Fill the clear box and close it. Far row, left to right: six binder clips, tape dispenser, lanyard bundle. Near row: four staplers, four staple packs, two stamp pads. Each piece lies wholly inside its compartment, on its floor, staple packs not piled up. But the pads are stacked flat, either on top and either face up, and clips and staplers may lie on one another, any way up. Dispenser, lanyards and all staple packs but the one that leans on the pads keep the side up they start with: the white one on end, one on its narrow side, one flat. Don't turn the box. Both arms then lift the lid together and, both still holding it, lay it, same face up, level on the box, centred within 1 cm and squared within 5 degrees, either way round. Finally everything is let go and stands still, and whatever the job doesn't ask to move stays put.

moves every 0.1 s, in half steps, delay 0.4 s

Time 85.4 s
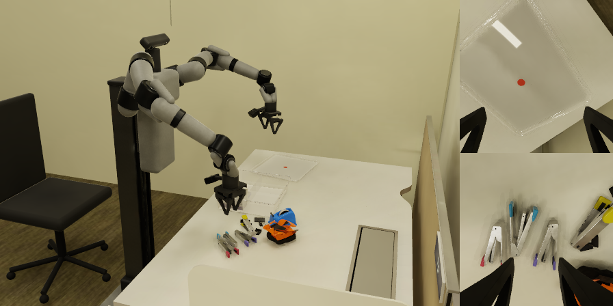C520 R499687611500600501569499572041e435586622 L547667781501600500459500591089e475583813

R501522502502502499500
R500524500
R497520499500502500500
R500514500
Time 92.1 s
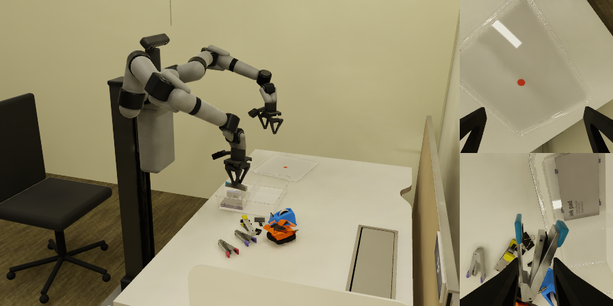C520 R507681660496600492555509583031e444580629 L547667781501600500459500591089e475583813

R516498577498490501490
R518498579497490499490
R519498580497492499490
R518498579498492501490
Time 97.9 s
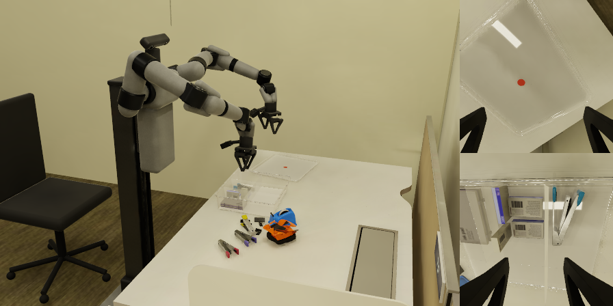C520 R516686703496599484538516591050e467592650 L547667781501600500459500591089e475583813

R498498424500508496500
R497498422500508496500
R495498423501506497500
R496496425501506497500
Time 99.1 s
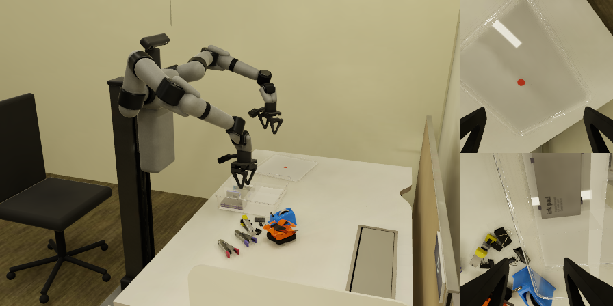C520 R514686661501599488551510585050e449585631 L547667781501600500459500591089e475583813

R498498426503508497500
R498498424503510497500
R498498424502508495500
R498498426500508496500
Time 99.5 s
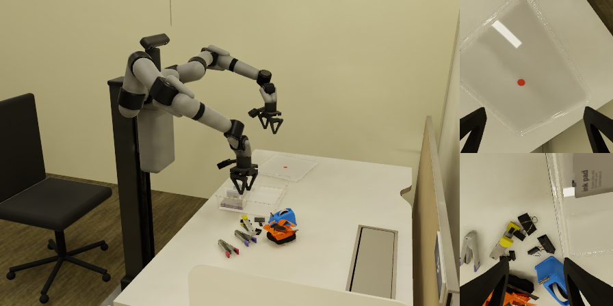C520 R513686648503599489555508583050e445584628 L547667781501600500459500591089e475583813

R496498425501508497500
R496498427503508497500
R498498426503508497500
R495502429501508497500
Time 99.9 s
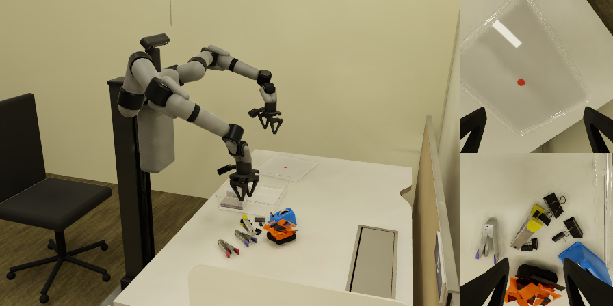C520 R513686631506599490560505580050e442584626 L547667781501600500459500591089e475583813

R495504436501508497500
R497512450503506497500
R497522458503506497500
R498518482
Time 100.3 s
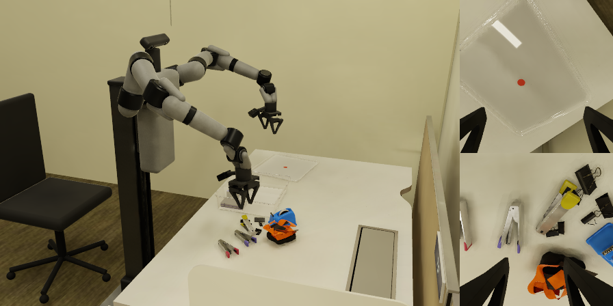C520 R513686617507599491564502577050e441586625 L547667781501600500459500591089e475583813

R498520494
R505522502
R504524500502502499500
R499522498
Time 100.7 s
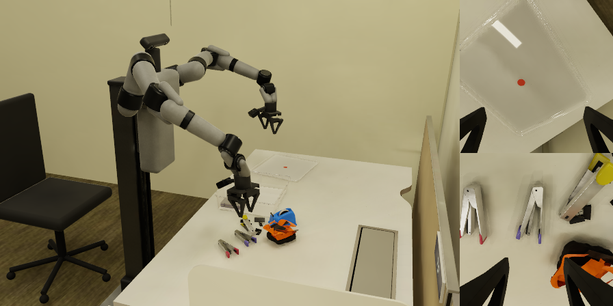C520 R512689607508599491568501574050e441589624 L547667781501600500459500591089e475583813

R501516497
R504510500
R504508500
R506508500
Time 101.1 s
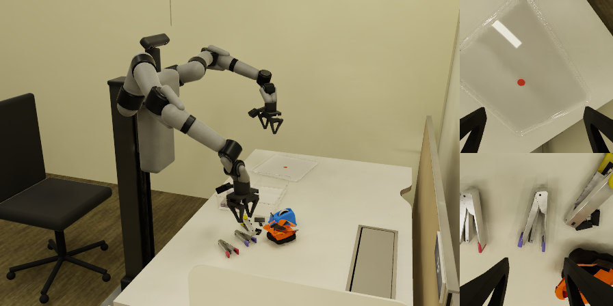C520 R512694608508599492567500574050e442591625 L547667781501600500459500591089e475583813

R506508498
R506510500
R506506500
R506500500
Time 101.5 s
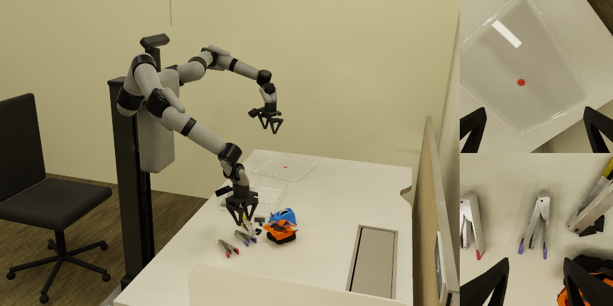C520 R511696608508599493567500574050e443593625 L547667781501600500459500591089e475583813

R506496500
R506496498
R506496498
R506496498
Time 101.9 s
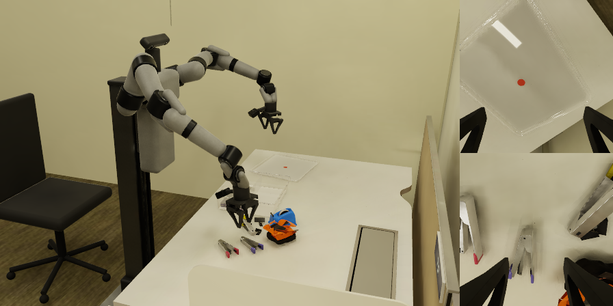C520 R511698608508599493567500574050e444594625 L547667781501600500459500591089e475583813

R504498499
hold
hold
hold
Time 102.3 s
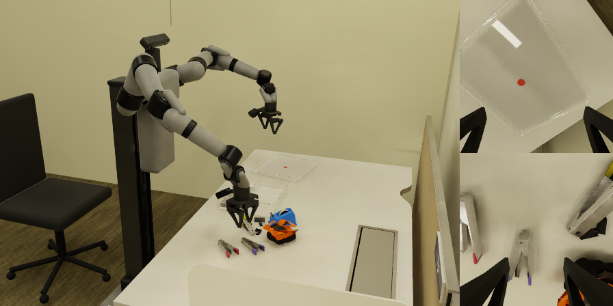C520 R512697608508599493567500574050e444594625 L547667781501600500459500591089e475583813

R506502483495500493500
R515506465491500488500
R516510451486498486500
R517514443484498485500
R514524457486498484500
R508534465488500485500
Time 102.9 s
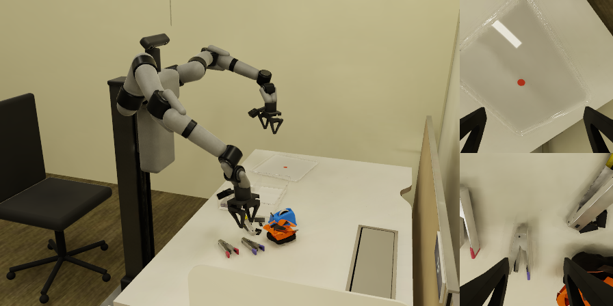C520 R514697606512599491567499574050e444595625 L547667781501600500459500591089e475583813

R501546487492500490500
R495552498494500496500
R496540506
R496530508
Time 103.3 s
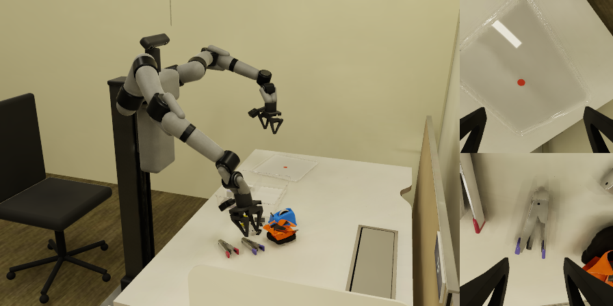C520 R518700595524595480567499574050e444597625 L547667781501600500459500591089e475583813

R499516503
R501508502
R501506504500500500470
R499504503500500500470
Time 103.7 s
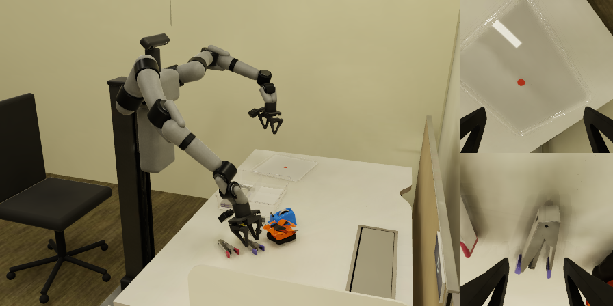C520 R518708594527593477567499574050e444602625 L547667781501600500459500591089e475583813

R499502503501498502483
R499502503501498502491
R501502502500500500491
R500502504502500499491
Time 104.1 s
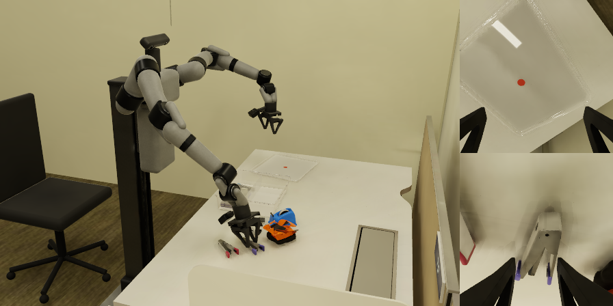C520 R518709594528593477567499574031e445604626 L547667781501600500459500591089e475583813

R499492503
R498482501
R501462502
R499446496
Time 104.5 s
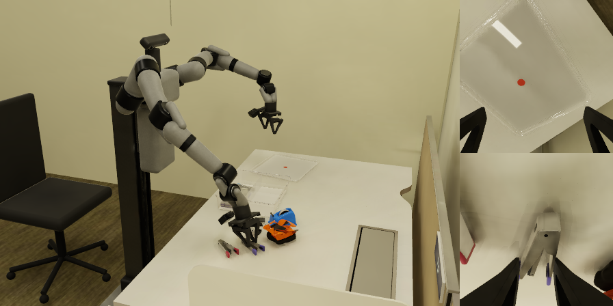C520 R518709594528593476567499574031e445603626 L547667781501600500459500591089e475583813

R497430491
R495424491
R497426492
R497434492
R493464494
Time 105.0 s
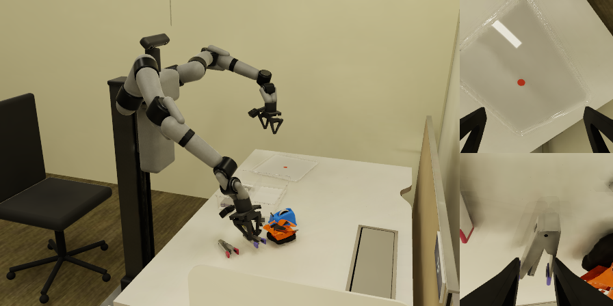C520 R519702595529593478566497575031e443599624 L547667781501600500459500591089e475583813

R494488496
R493502498
R494504500
R494502500
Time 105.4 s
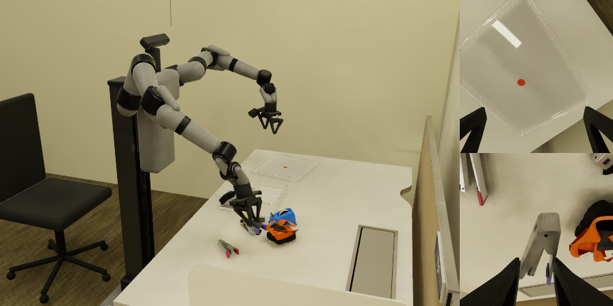C520 R519689594529593477566498575031e439590623 L547667781501600500459500591089e475583813

R494502500
R496502501
hold
hold
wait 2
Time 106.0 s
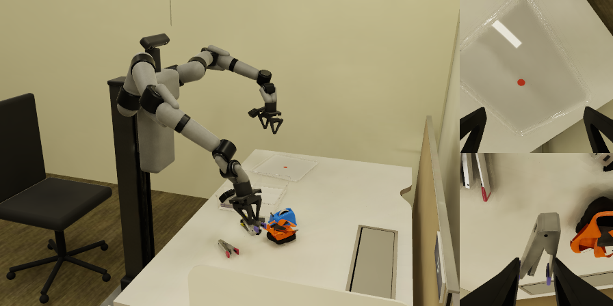C520 R519688594529593477566498575031e438589623 L547667781501600500459500591089e475583813

hold
R499488522499498503490
R501476542501496502490
R509464560502494499490
R513460557499494498490
R506470557497494499490
R506478562
R505486566499496498490
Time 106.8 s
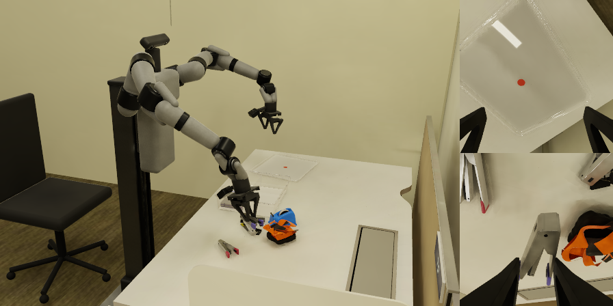C520 R517687601526594479565499576031e437587623 L547667781501600500459500591089e475583813

R508490567499494498490
R507494566500494500490
R508496567500494500490
R511496571500494500490
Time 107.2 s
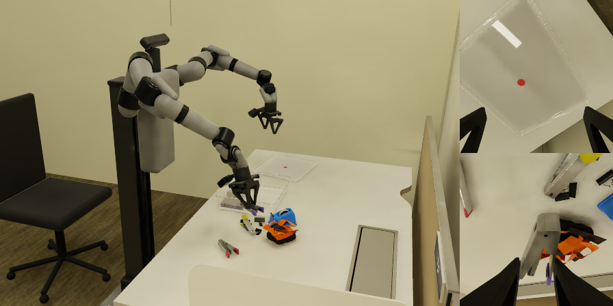C520 R518682616527594480561499579031e435582623 L547667781501600500459500591089e475583813

R511496577502492499490
R511496577502492499490
R510496573499494498490
R510496573499494498490
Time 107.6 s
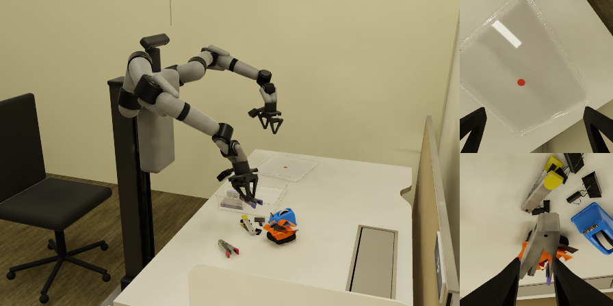C520 R518681628526594480559500581031e435581624 L547667781501600500459500591089e475583813

R509496576500492500490
R509496576500492500490
R509496576502494499490
R507496578502494499490
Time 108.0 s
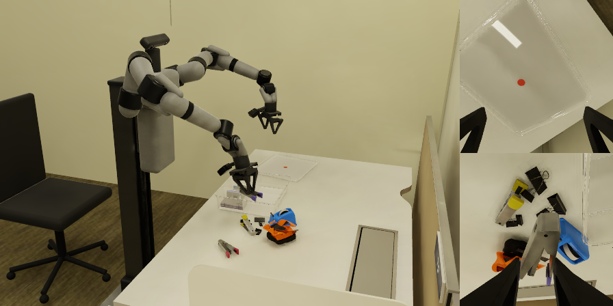C520 R518681643527595482555500583031e438581625 L547667781501600500459500591089e475583813

R507498576500494500490
R507500576500492500490
R506500579502492499490
R505500577502494499490
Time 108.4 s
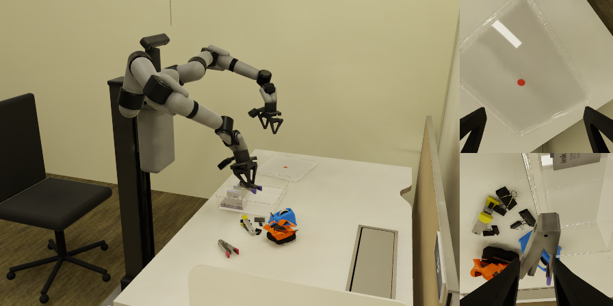C520 R519681657527595484552500586031e442582627 L547667781501600500459500591089e475583813

R503500578502494499490
R504500580502492499490
R504500580503492501490
R504500580503494501490
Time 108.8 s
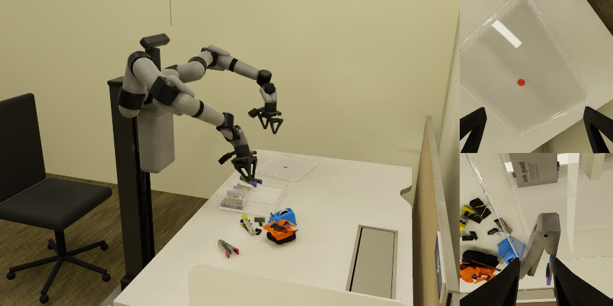C520 R520681669527595485548500588031e447584630 L547667781501600500459500591089e475583813

R506500581502494499490
R507498583502492499490
R507496583502492499490
R510494579502494499490e532528529
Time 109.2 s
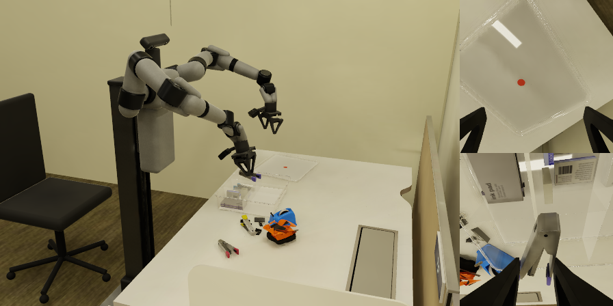C520 R520681683527595486544500590031e452587634 L547667781501600500459500591089e475583813

R511496577502496499490e531528531
R510500573501496497490
R511500571501494497490
R508498546
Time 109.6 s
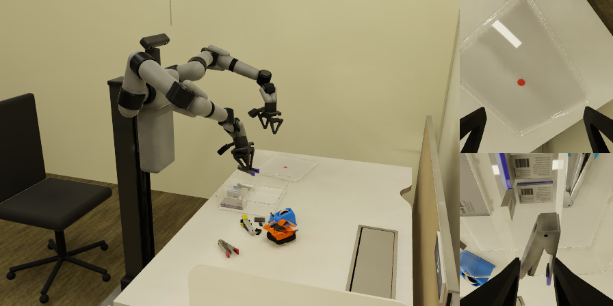C520 R519681699526596488539500592031e459590639 L547667781501600500459500591089e475583813

R511504534
R512512532501498497490
R511510524
R506512521
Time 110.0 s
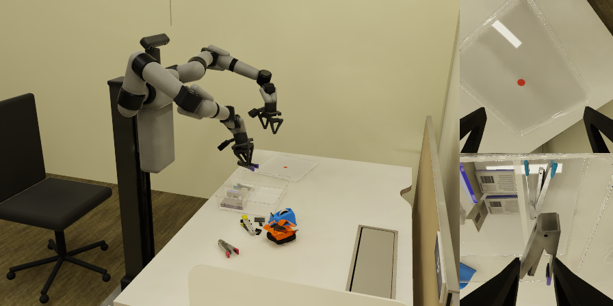C520 R519682712526596490536500593031e464595645 L547667781501600500459500591089e475583813

R509518512500498496490
R509522507
R505516509
R510510509
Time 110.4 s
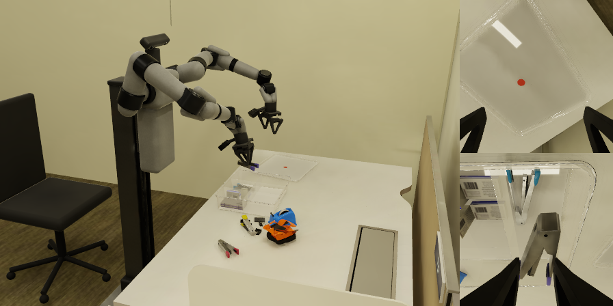C520 R520684717526596491535499594031e466598649 L547667781501600500459500591089e475583813

R509510507
R508510505
R508510504
R510508505
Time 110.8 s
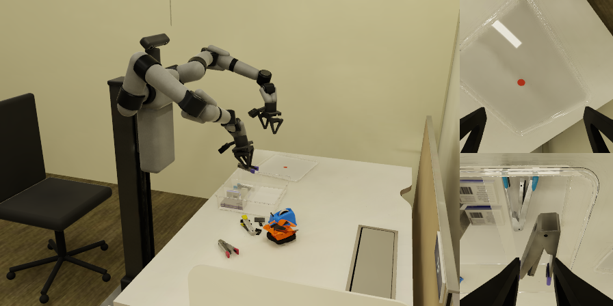C520 R520687718526596490535500594031e467600650 L547667781501600500459500591089e475583813

R508508505
R508506505
R508502505
R508498505
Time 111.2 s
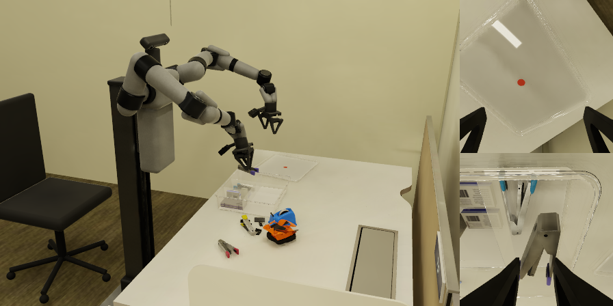C520 R520689718526596490535500594031e467601650 L547667781501600500459500591089e475583813

R508498504
R508498504
R505500502
R505500502
